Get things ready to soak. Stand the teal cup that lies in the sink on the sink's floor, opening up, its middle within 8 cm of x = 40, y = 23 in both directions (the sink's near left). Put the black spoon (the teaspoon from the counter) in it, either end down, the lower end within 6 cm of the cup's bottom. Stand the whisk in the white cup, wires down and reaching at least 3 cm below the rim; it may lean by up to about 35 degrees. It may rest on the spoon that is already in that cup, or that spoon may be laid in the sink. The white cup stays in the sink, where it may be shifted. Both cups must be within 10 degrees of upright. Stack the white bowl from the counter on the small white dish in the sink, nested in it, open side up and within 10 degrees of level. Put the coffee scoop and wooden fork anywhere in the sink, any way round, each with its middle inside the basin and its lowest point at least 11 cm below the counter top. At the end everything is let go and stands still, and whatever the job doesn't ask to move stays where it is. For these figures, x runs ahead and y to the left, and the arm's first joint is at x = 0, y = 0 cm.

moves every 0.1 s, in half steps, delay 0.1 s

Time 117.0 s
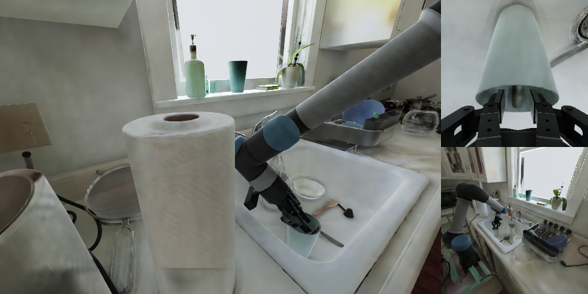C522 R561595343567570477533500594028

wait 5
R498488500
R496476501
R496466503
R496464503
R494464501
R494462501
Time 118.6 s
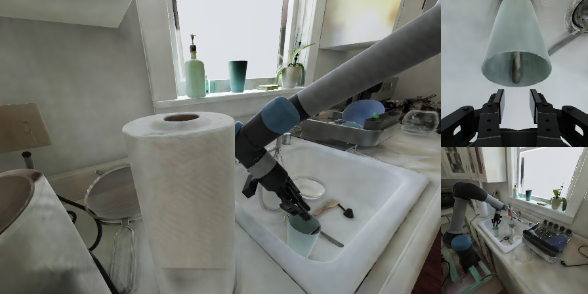C522 R559583344567570476533500594041

R492460503500500500540
R494460501500500500533
R494462501500500502521
R494462501500500500510
R494472501
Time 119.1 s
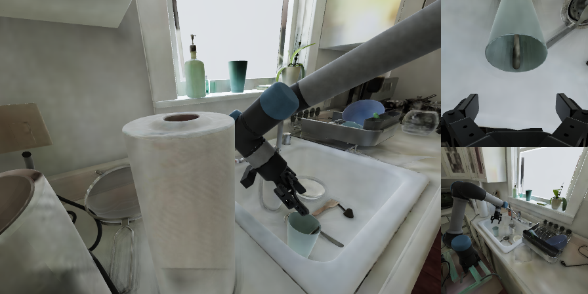C522 R558576344567570476533500594085

R498482500
R500492500
R500494498
R500494498
R500494498
hold
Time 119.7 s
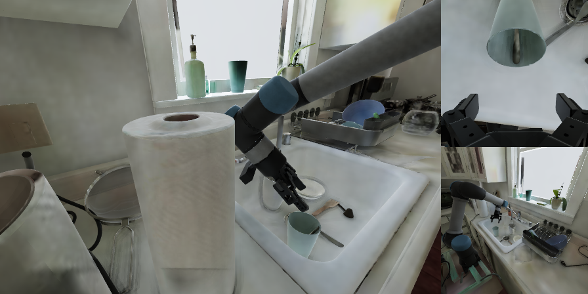C522 R557574344567570476533500594085

hold
hold
hold
hold
hold
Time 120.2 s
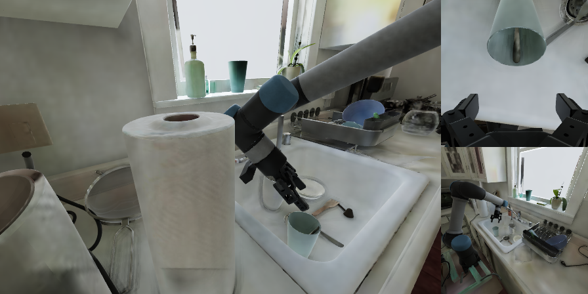C522 R557574344567570476533500594085

hold
hold
hold
hold
hold
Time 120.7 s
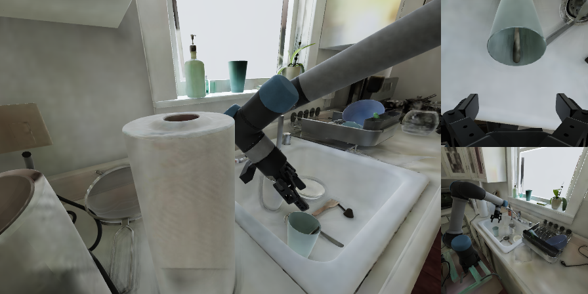C522 R557574344567570476533500594085

hold
hold
hold
hold
hold
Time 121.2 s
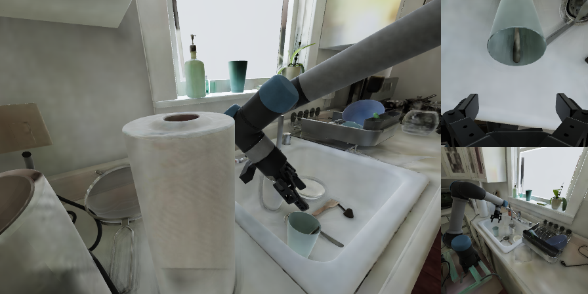C522 R557574344567570476533500594085

done
